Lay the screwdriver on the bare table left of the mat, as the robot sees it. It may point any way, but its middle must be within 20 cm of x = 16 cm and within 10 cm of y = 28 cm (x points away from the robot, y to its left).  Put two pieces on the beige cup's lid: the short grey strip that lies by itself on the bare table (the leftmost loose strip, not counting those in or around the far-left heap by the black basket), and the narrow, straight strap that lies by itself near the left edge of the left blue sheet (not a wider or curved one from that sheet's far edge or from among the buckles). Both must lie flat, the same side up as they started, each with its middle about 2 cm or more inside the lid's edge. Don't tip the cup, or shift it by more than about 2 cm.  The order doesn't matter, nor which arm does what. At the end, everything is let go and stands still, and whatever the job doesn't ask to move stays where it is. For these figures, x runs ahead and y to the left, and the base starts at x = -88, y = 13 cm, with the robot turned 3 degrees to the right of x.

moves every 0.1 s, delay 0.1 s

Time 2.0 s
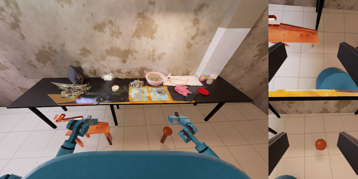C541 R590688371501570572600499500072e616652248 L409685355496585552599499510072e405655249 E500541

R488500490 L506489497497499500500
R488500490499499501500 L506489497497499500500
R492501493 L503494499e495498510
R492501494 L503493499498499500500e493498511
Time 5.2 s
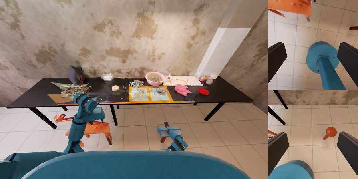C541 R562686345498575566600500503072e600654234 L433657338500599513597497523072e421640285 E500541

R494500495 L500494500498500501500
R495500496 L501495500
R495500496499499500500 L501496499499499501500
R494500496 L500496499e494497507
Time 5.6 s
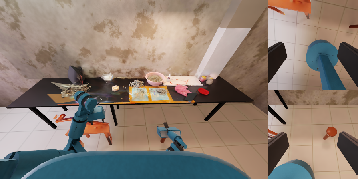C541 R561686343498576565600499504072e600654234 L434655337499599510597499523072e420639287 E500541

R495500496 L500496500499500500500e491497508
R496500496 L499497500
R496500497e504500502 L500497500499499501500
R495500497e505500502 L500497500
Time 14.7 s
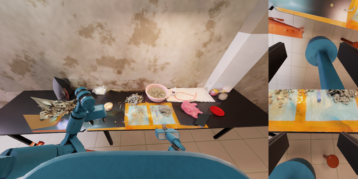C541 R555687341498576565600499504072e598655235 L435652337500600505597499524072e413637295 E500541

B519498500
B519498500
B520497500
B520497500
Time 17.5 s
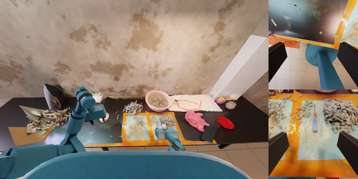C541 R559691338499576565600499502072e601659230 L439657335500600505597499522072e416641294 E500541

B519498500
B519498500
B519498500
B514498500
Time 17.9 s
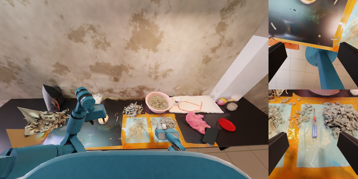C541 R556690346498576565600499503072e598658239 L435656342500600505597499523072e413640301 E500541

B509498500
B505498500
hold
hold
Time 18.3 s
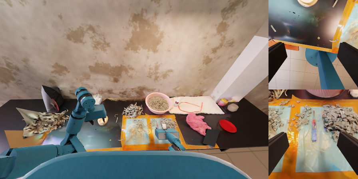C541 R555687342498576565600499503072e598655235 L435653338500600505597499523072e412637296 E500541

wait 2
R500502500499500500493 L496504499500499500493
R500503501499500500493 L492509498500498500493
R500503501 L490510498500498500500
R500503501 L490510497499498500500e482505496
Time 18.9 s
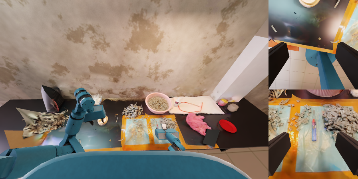C541 R555688341498576565600499503066e598655235 L432655337500600505597499525066e409639295 E500541

R500503501 L490510497499498500500e481504497
R500503501 L489510498500498501500
R500504501 L490510497500498500500
R501503501 L493507498
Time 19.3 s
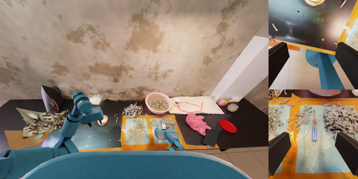C541 R554689342498576565600500503066e598655235 L428660336500600505596499528066e403641293 E500541

R501502501500499500494 L494507498500498500494
R500502501500499500494 L492509498500498500494
R501503501 L490510497499498500500e485504494
R500503501 L490510497499498500500e485503494
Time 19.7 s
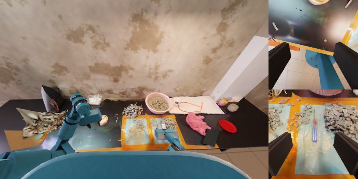C541 R555690342498576564600500504061e598655235 L425663336500600504595499531060e400643290 E500541

R500503501 L490510497500498501500
R500503501 L490510497500498500500
R501503501 L491510497500498500500
R501503501 L494507498
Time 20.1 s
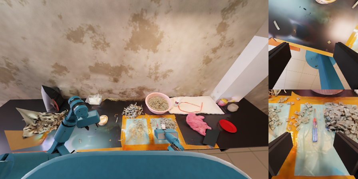C541 R555691343498576564600500504061e598655235 L421667334499600504594499534060e395644286 E500541

R500503501500500500493 L494507498499498500494e491502495
R500503501500500500493 L491509497499498500494
R501503502 L490510497500498500500
R501503501 L490511497500498500500
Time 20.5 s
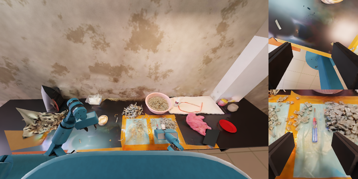C541 R555692343497576564600500504055e599655235 L417671334499600504593499537055e392646283 E500541

R500503501 L490511497499498500500
R500503501 L490510497499498500500
R500503501 L491510497500498500500
R500502501 L494507498
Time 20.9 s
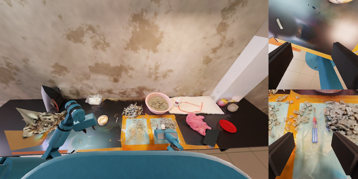C541 R554694344497576564600500504054e599655236 L413675333500600503592499540054e389647279 E500541

R501502501500500500493 L493506498500499500493
R501503501500500500493 L491509498500498500493
R501503501 L491510497499498500500
R500503501 L491510497499498500500e501505490
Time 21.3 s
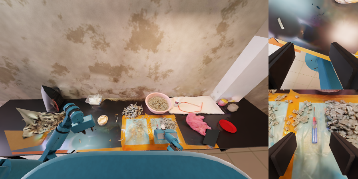C541 R555695344497576564600500504048e599655236 L410678332500600503591499542048e386648276 E500541

R500503501 L490510497500498500500e502505489
R500503501 L491510497500497500500
R501504502 L491510497
R501503501 L494507498499499500500
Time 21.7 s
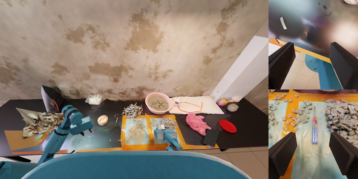C541 R555696345497576564600500504048e599655236 L406682331499600503589499545048e385650272 E500541

R500502501500500500493 L493507497499498500494
R500503501500500501493 L491509497500498500494
R501503501 L490510497500498500500e501504489
R501503501 L490510497500498500500e503504489
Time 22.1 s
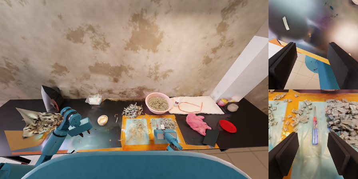C541 R555697345497576565600501504042e600655236 L402686330499600503588500548042e384650269 E500541

R500503501 L491511497500498499500
R500503501 L491511497499498500500
R500503501 L491510497499498500500
R501502501 L494506498
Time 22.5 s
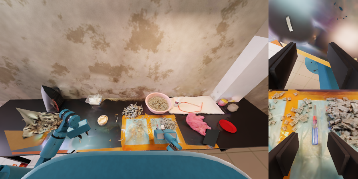C541 R555698345497576564600501504042e600655236 L399690329500600502586499550042e383652265 E500541

R501502501500500500493 L493507497500498500494e504503493
R500503501500500500493 L491509497500498500494e505503492
R500503501 L491510497499498500500
R500503501 L491510498499498500500
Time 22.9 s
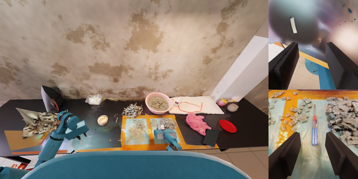C541 R555699346497576564600501505036e600655236 L395694328500600502585499553037e383652262 E500541

R500503502 L491510497500498500500
R501503501 L491510497500498500500
R501503501 L491509497499498500500
R500503501 L494507498e505502495
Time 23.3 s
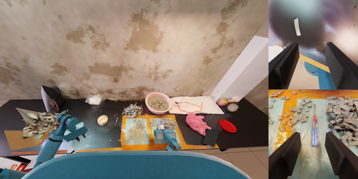C541 R555700346497576565600501505035e600655237 L391698327500600501583499556037e382653259 E500541

R500502501500500500493 L494506498500499500493e506503495
R500502501500500500493 L494507498500498500493
R501502501 L494507498
R501502500 L495506498
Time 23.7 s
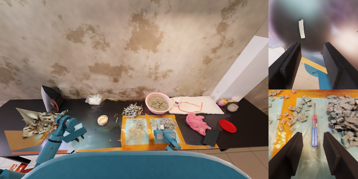C541 R555701347497576564600501505029e600655237 L389700326500600501582499557030e382653257 E500541

R500502500 L495505498500499500500
L496504498
R500501501 L496504499500499500500e506502498
L496504499e507502498
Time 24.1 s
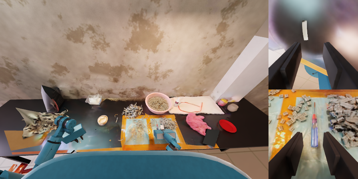C541 R555702347497576564600501505029e600655237 L386702326499600501581500558030e382653256 E500541

R500501500 L498504499500499500500
R500502500 L498503499
R501502501 L498503499
L498503499500499500500
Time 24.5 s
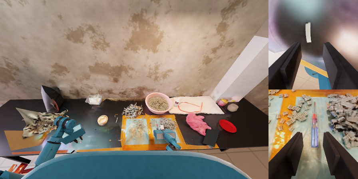C541 R555702347497576564600501505029e600655237 L385704326499600501581500559030e383654255 E500541

L498502499
L498502499
R500501500 L498502499
L498502500e508501501
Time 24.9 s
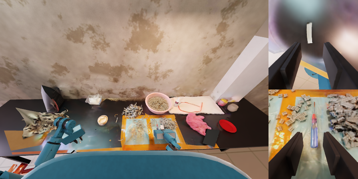C541 R555702347497576564600501505029e600655237 L385704325499600501580500560030e384654254 E500541

L498502500499499499500e509502501
R500501500 L500502499
L499502500
R500501500 L498502500
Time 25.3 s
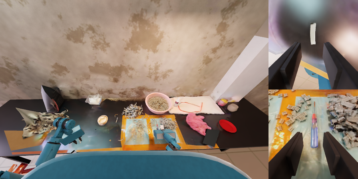C541 R555702347497576564600501505029e600655237 L384706324500600500580500560030e385654254 E500541

L498502499
R500501501 L499502499
L499502499
L498502500e507501499
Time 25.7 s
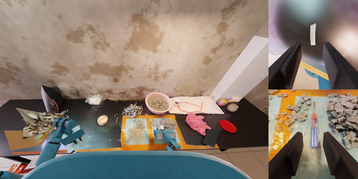C541 R555703347497576564600501505029e600655237 L383706325500600500580500560030e385654254 E500541

Le507501500
hold
hold
hold
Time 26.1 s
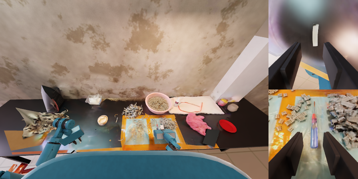C541 R555703347497576564600501505029e600655238 L383707324500600500580500561030e386654254 E500541

R500504504 L499505503
R501508507 L498510506501499500500
R501508509500500499500 L498511507
R501507508 L498510506
R500508504 L499508503500500500491
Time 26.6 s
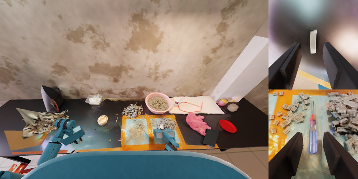C541 R556706351497576564600500505029e600655239 L382711327500600501579499561030e386654254 E500541

R500511500 L500507501500500500491
R500509500 L500505500500500500489
R500506500 L500503500500500500491
R500504500500500500494 L500502500
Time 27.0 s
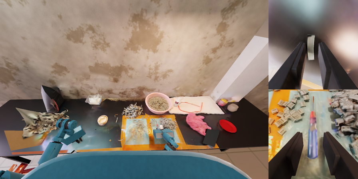C541 R556710351497576564600500504029e600655240 L382713328500600501579499561014e386654254 E500541

R500503500500500500494 Le506501501
R500502500 L500501500e506501501
R500502500
R500501500500500500476 L500501500500500500486
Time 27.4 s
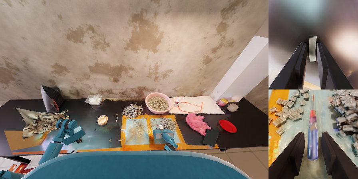C541 R556710351497576565600500504024e600655240 L382713327500600501579499561013e387654254 E500541

R500500500500500500476 L500501500500500500486
R500500500500500500486 L500501500500500500492
R500501499500500500486 L500500500500500500492
R500500500500500500486 L500500500500500500492
R500495500 L500498500
R500490500 L500494500
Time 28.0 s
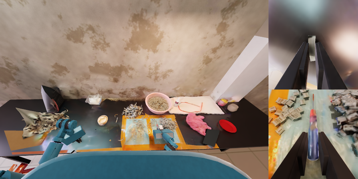C541 R556710351498576564600499504014e600655240 L382713328500600501579499561008e387654254 E500541

R500488500 L500490500
R500487500 L500488500
R500486500 L500487501
R499486501 L500487501
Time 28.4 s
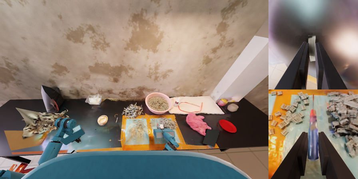C541 R556705351498577564600499504014e600655240 L382709327500600501579500561008e388654255 E500541

R499487501 L500487501
R500492500 L501493501e507500504
Le507501503
hold
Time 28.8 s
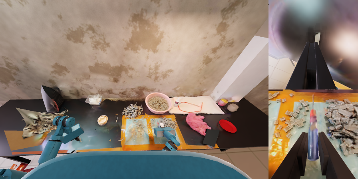C541 R556701351498576564600500504014e600655241 L382705328500600501579499561000e388654256 E500541

hold
hold
hold
hold
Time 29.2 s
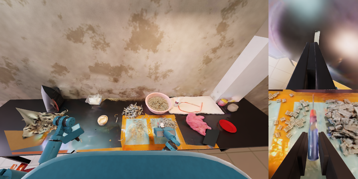C541 R556701351498576564600499504014e600655241 L382705328500600501579499561000e389654256 E500541

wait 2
L501501499500501500530
L503502498500501500530
L503502499500501500520
L503502499
L503502499
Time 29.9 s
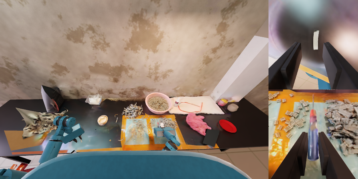C541 R556701351498576564600499504014e600655241 L383705327500600501580499560029e389654256 E500541

L503501499
L502501499500501500500
L502501499
L502501499e509501501
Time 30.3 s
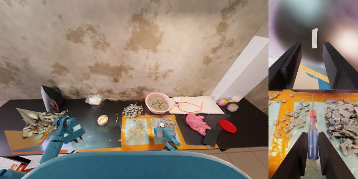C541 R556701351498576564600499504014e600655241 L384706327500600501580499559029e390654256 E500541

L502502499e510501501
L502502499499501500500
L502501499
hold
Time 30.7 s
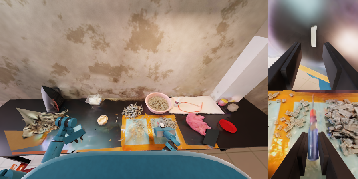C541 R556701351498576564600499504014e600655241 L385707326500600500581500558029e392655256 E500541

L502501499
L502502499
L502501499500501500500
hold
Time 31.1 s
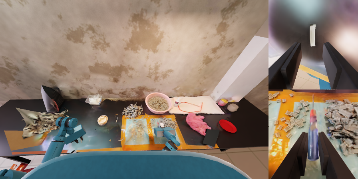C541 R556701351498576564600499504014e600655241 L385707326500600500582500558029e393655256 E500541

Le506500500
Le506500501
hold
hold
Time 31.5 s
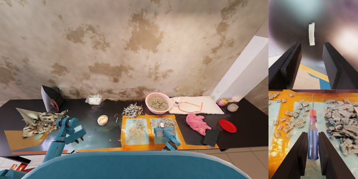C541 R556701351498576564600499504014e600655241 L386707326500600501582500558029e394655255 E500541

hold
L498503502
L497505503
L497505503500499500500
L498505503
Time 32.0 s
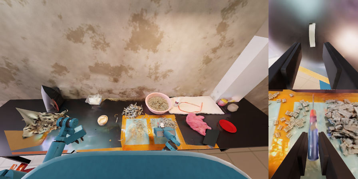C541 R556701351498576564600499504014e600655241 L385709326500600500582500558029e394655256 E500541

L498504502
L498504502
L498504502500499500500
L498503502
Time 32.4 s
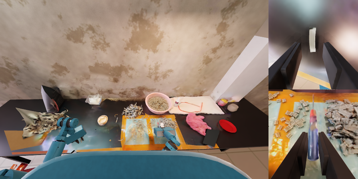C541 R556701351498576564600499504014e600655241 L384711327500600500581500559029e394655256 E500541

L498503502
L499503502e506500501
L499502501e507500501
hold
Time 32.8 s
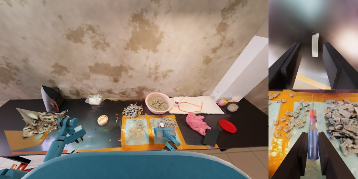C541 R556701351498576564600499504014e600655241 L383712328500600500581500559029e394655257 E500541

L500502500500500499492
L500503500500500500492
L500502500
L500502500
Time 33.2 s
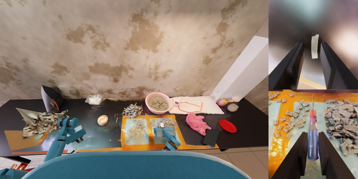C541 R556701351498576564600499504014e600655241 L383712328500600500581500559022e394655257 E500541

L500502501
L500503500
hold
L500501500500500500491
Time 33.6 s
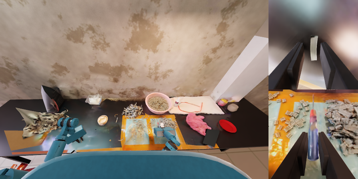C541 R556701351498576564600499504014e600655241 L383713329500600500581500559022e394655257 E500541

L500502500500500500491
hold
L500501500
L500502500
